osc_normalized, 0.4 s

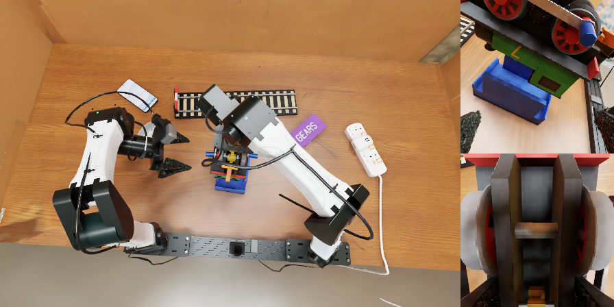R 277 29 242, 22 6 -97, -9 -99 -8, 44. L 247 164 210, 3 -91 -42, -92 -19 35, 93. Camera 28 31 901, 31 1 -95, 5 -100 1

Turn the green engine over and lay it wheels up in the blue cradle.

[-0.004, 0.003, -0.051, -0.010, 0.016, 0.002, 0.40, -0.025, 0.058, -0.033, 0.025, -0.161, -0.061, -1.00]
